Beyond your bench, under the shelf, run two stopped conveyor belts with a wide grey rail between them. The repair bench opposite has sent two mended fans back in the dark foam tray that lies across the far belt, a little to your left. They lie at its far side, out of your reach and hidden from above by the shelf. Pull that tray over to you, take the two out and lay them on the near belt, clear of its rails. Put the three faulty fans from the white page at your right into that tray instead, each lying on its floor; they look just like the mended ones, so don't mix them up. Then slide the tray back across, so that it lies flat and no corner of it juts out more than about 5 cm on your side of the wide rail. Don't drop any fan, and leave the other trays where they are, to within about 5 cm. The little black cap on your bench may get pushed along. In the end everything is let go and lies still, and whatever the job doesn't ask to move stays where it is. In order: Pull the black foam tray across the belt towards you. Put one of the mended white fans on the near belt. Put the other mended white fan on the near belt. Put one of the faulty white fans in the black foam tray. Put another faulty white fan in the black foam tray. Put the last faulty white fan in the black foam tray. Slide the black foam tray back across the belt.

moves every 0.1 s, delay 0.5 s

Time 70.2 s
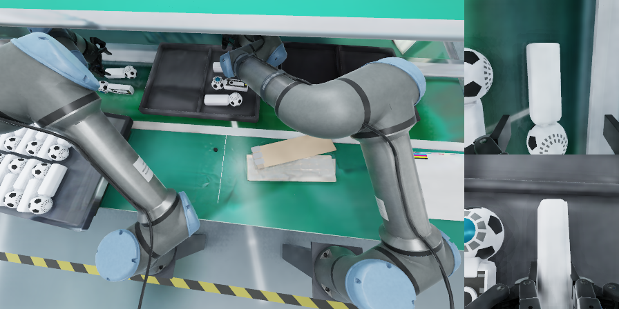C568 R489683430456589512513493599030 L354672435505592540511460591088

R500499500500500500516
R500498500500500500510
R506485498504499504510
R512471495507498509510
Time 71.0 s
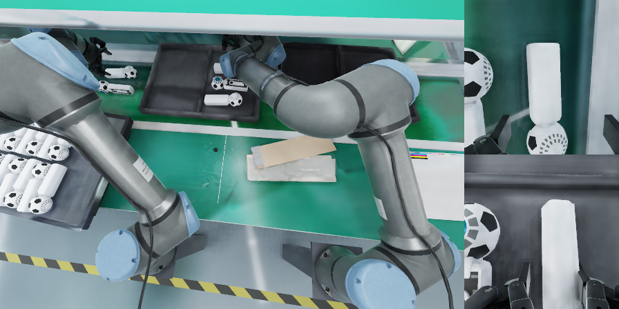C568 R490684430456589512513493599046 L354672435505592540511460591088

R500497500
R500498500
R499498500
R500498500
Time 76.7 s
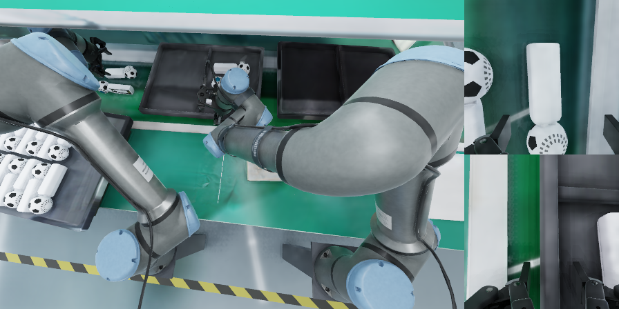C568 R475689371469593521513482598029 L354672435505592540511460591088

hold
hold
hold
hold
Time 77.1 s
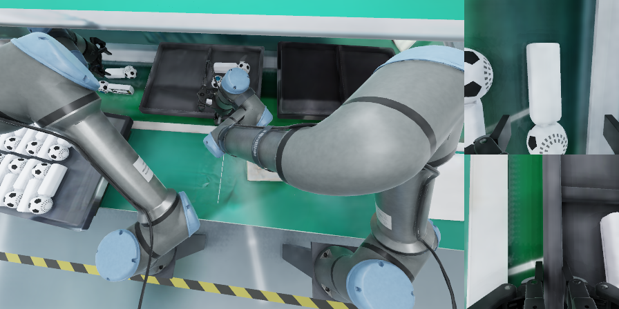C568 R475689371468592521513482598019 L354672435505592540511460591088

R501494500
R501486500
R500487500
R498490501
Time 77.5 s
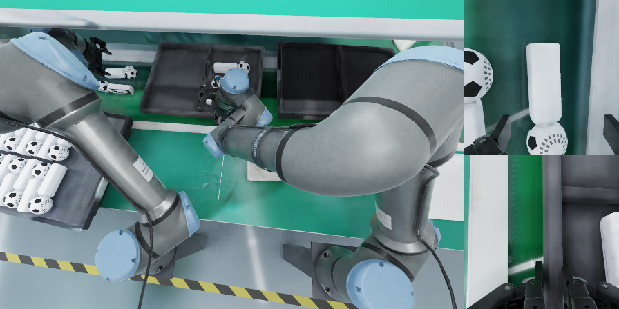C568 R475689371469593521513482598020 L354672435505592540511460591088

R498496501
R499497501
R499497501
R499497502
R499497501
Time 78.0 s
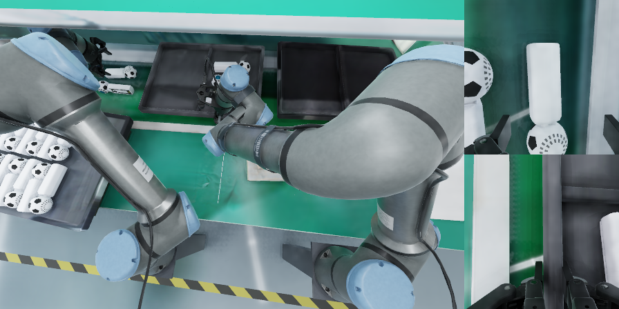C568 R475687371470593521513482598020 L354672435505592540511460591088

R499497501
hold
hold
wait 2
R499500504
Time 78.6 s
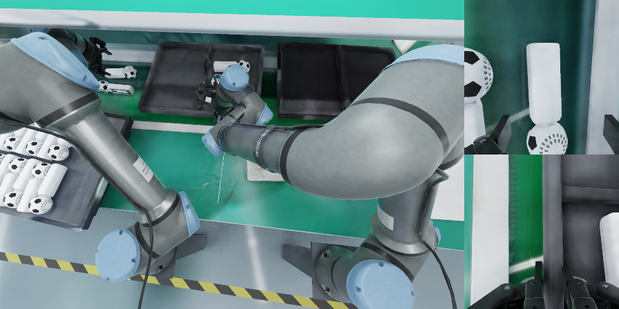C568 R475686371469593521513482598020 L354672435505592540511460591088

R497500514
R493500529
R491502544498500500490
R491502556
R493502566
R497503571499500500490
R501503574
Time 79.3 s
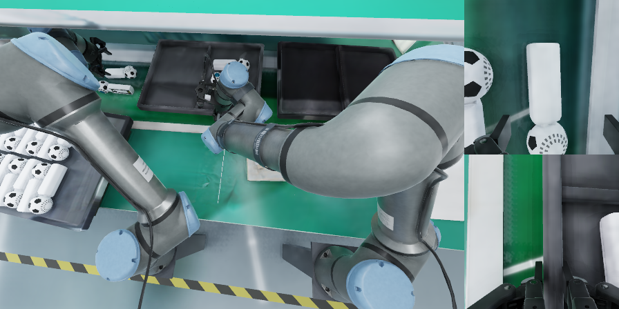C568 R474685375469593521513482597020 L354672435505592540511460591088

R508504573498500500490
R513503570
R518504565498500500490
R520504557
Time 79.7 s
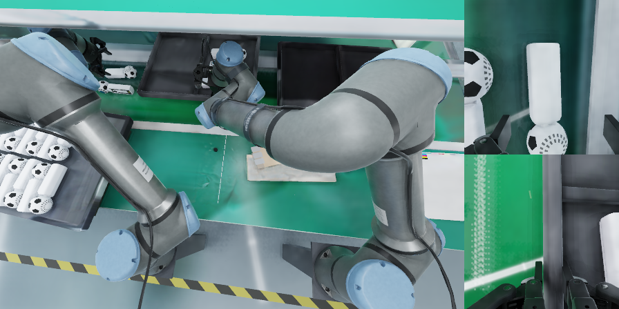C568 R471685398469593520513483598020 L354672435505592540511460591088

R521505548498500500490
R520505538
R517505528
R512505516
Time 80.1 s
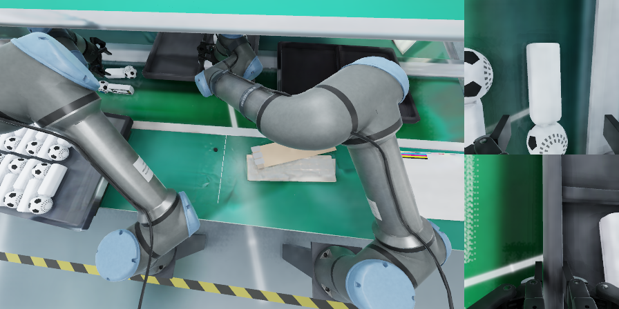C568 R475685423469593519513485598020 L354672435505592540511460591088

R506504506
R502504501
R500504500
R500504500
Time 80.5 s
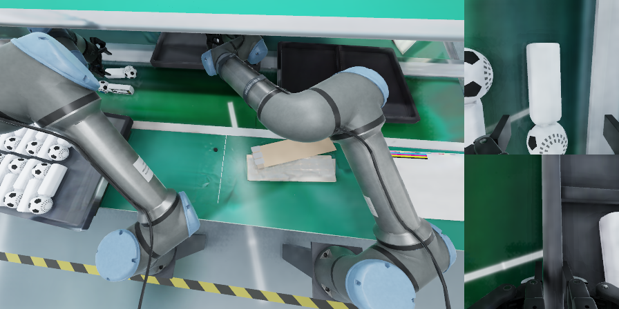C568 R482685439468593517513486598020 L354672435505592540511460591088

R500503499
R500503499
R500503499
R500503499
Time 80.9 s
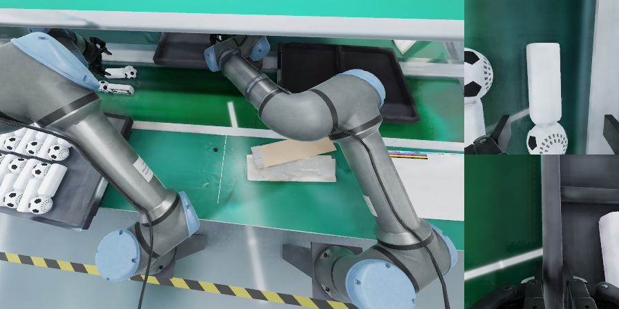C568 R483685440468593517513486598020 L354672435505592540511460591088

R500502499
hold
hold
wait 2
R500499500500500501524
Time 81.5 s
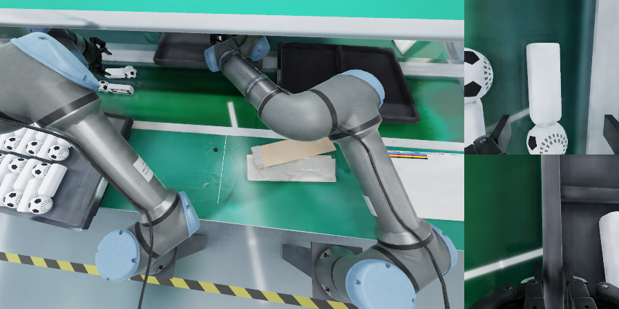C568 R483686440468593517513486598020 L354672435505592540511460591088

R500499500500500501524
R500498501500500501524
R501497501500500500516
R504486493504499502526
R508476485508498505522
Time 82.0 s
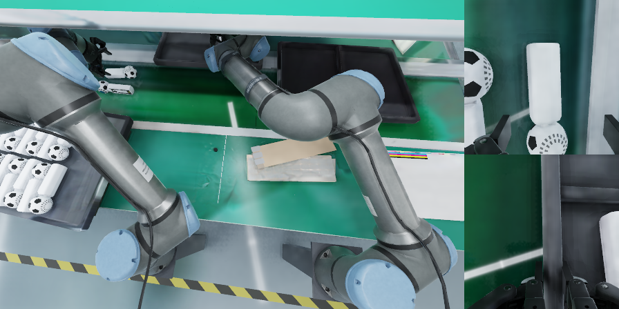C568 R483686440468593517513487598020 L354672435505592540511460591088

R510465479512497507540
R510463480513497508530
R506477487508498505521
R503488495504499502509
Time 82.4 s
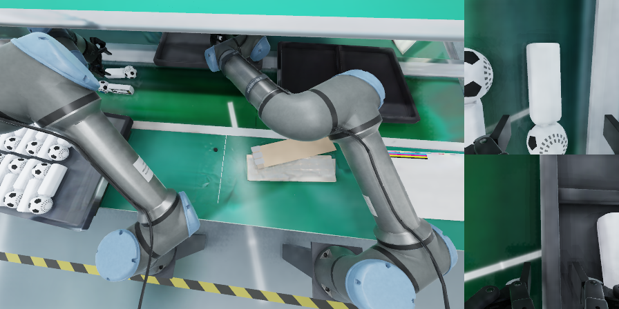C568 R483685440467593517513486598045 L354672435505592540511460591088

R500498501
hold
hold
hold
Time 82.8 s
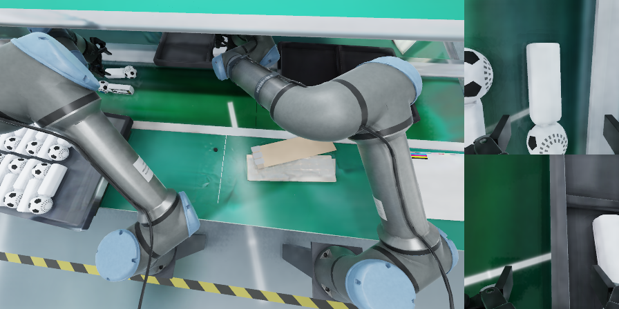C568 R487674432459587529511473596087 L354672435505592540511460591088

hold
R500499495
R502498483501500501500
R504496466
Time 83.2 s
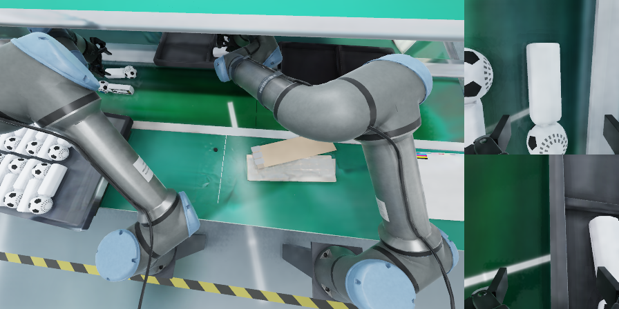C568 R487674433459587529511473596087 L354672435505592540511460591088

R508493452503500502500
R510493446503500502500
R512494449503500502500
R508496464
R504497483
R501498496
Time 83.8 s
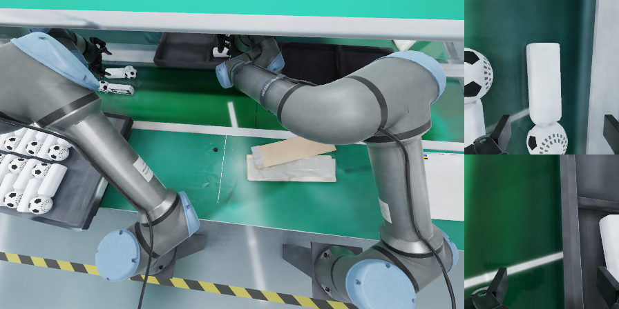C568 R488674423458586530511472595087 L354672435505592540511460591088

hold
hold
hold
hold
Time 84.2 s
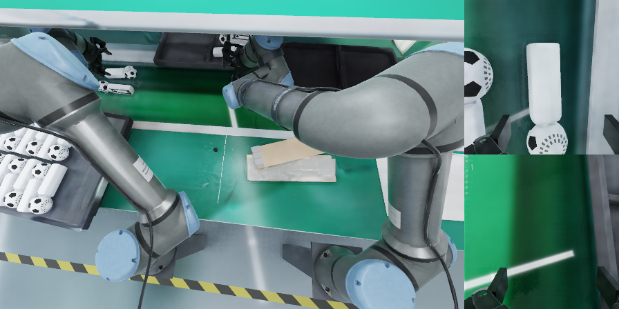C568 R491672408457584532511470595087 L354672435505592540511460591088

hold
hold
hold
hold
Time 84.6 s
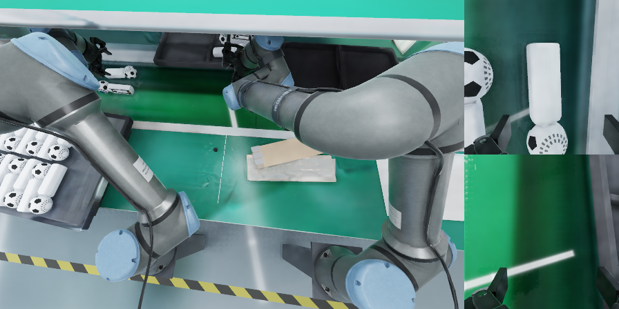C568 R491672408457584532511470595087 L354672435505592540511460591088

hold
hold
hold
hold
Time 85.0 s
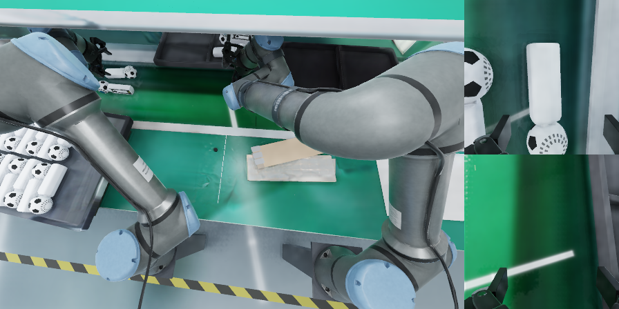C568 R491672408457584532511470595087 L354672435505592540511460591088

hold
hold
hold
hold
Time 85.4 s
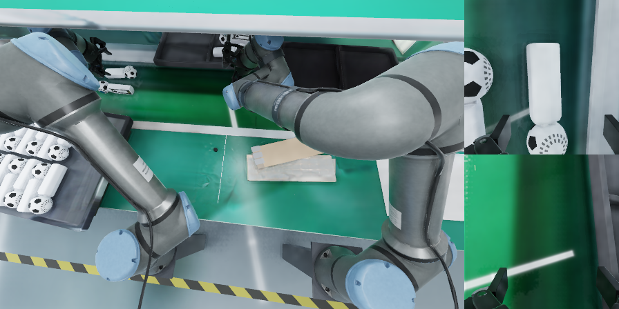C568 R491672408457584532511470595087 L354672435505592540511460591088

done
